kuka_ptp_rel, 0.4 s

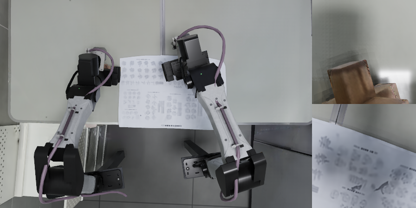R joints 9 95 75 -50 0 0, 374 -161 133, 34 6 -94, 15 -99 0, 94. L joints -12 107 61 -15 0 0, 420 132 33, 48 -10 -87, -21 -98 0, 92. Camera 217 -45 990, 4 -1 -100, -15 -99 0

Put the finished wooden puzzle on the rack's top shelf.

R: GRIP(94.0)
L: PTP_REL {A1 -0.02, A2 -0.01, A3 -0.08, A4 0.16, A5 0.08, A6 -0.02}
L: GRIP(51.8)
